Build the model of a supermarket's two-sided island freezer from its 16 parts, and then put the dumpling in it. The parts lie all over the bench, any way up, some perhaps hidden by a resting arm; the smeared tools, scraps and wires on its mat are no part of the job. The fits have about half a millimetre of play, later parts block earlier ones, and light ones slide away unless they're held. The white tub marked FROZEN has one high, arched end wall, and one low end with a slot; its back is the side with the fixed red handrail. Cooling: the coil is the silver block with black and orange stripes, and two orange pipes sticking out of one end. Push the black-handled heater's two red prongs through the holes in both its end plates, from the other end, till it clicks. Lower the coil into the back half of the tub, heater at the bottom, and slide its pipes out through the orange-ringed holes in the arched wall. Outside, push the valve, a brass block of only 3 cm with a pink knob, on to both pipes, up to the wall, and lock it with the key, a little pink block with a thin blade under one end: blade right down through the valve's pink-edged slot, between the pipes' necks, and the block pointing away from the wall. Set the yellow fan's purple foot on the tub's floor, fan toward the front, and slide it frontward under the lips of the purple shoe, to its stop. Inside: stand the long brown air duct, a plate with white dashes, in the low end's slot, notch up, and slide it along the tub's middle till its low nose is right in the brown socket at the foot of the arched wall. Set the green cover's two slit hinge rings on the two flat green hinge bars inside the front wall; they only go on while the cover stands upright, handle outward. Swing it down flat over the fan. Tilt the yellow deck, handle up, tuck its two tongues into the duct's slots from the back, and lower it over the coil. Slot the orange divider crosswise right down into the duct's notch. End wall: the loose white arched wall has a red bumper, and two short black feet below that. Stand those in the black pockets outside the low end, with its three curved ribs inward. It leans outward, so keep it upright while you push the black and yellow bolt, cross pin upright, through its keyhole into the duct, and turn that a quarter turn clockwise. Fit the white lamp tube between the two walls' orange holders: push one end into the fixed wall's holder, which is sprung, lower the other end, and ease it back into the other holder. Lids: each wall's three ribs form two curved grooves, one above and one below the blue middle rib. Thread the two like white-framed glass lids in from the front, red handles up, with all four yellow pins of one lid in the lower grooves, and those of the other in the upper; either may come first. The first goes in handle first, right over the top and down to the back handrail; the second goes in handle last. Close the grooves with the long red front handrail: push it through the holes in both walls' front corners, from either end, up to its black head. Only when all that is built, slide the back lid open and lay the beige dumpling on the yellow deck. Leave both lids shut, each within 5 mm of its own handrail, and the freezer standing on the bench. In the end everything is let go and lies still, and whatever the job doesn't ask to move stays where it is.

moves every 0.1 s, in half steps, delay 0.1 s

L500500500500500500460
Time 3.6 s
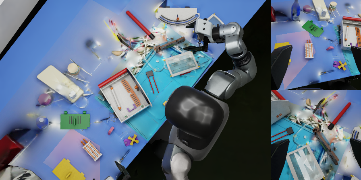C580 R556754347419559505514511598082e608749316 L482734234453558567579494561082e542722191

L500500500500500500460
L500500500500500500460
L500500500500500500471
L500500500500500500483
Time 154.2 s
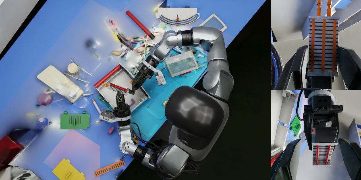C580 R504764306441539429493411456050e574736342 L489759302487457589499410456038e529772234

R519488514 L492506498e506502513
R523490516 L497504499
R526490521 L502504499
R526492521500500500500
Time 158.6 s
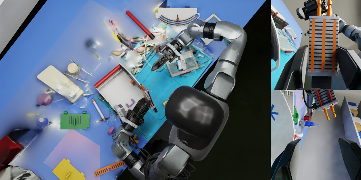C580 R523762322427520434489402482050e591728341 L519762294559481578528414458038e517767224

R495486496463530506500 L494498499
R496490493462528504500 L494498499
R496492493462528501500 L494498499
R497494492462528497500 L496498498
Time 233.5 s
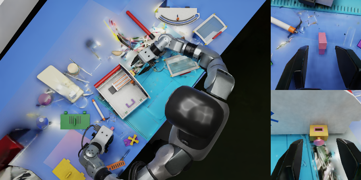C580 R509792328435548441435507576044e577757329 L482795264535580549583498444037e495734215

L498518489493496500500
L498518489493494500500
L499520491496494501500
L500520493496496501500
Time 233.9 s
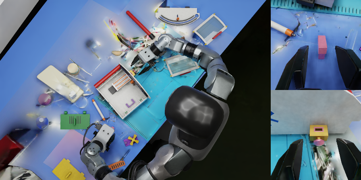C580 R509792328435548441435507576044e577757329 L483797265536580549583498444037e495736216

L499520491496496501500
L497514488494496502500
L496510486494496502500
L497508485494496499500
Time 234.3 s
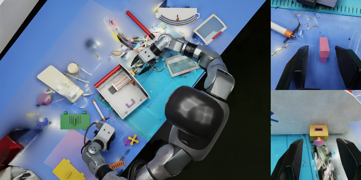C580 R509792328435548441435507576044e577757329 L484798266535580549583498444037e495737217

L497506485494496499500
L497506485496496501500
L496506486496496501500
L494506484496496501500
L494506484494496499500
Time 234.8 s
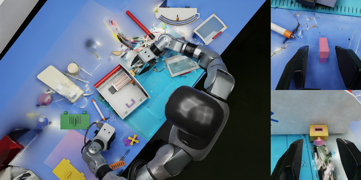C580 R509792328435548441435507576044e577757329 L484799266535580549583498444037e495737217

L496506483494496499500
L497506485496496501500
L496506486
L496506486496496501500
L494506484496496501500
L494506484496496501463
L494506484496496501463
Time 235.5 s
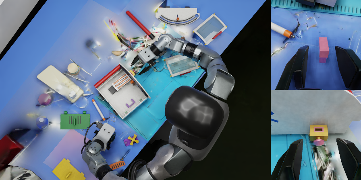C580 R509792328435548441435507576044e577757329 L484799266535580549583498444037e495737217

L496506483496496501479
L496506483494496499489
L496506486494496499489
L497506488496496501489
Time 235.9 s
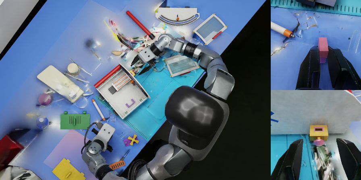C580 R509792328435548441435507576044e577757329 L484799266535580549583498444012e495737217

L494492487
L493480486
L493470486
L492466488
L493478490
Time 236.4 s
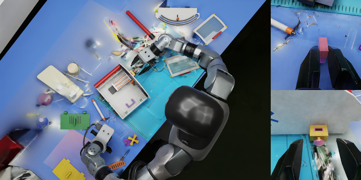C580 R509792328435548441435507576044e577757329 L483795264534581548583498445012e495735215

L494490494
L495496496
L494496494
L494498494
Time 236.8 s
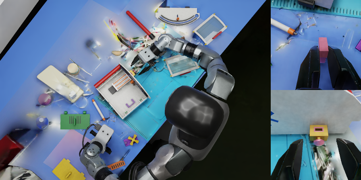C580 R509792328435548441435507576044e577757329 L483794264535580548583497445012e495733215

L494498494
L494498494
L494498494
L494498494
L494498494
L494498494
L493498493
L493498493
L498490511506500498490e500502500
L507466553524502493490e499514506
L522430601549506487490e497528514
L532392628567508482490e499538517
